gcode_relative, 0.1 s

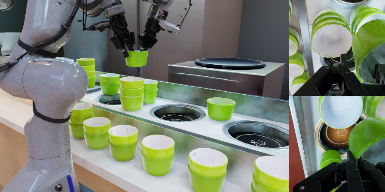R 606 -191 238, -17 34 -93, -99 -4 16, 6. L 504 -197 242, 14 -32 -94, 99 3 14, 40. Camera -308 -920 345, 76 60 -27, 62 -79 0

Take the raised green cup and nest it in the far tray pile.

T1 G91 G1 X0.0 Y0.0 Z0.0 A0.0 B0.0 C0.0 S0.3
T2 G91 G1 X0.0 Y0.0 Z0.0 A0.0 B0.0 C0.0 S40.2
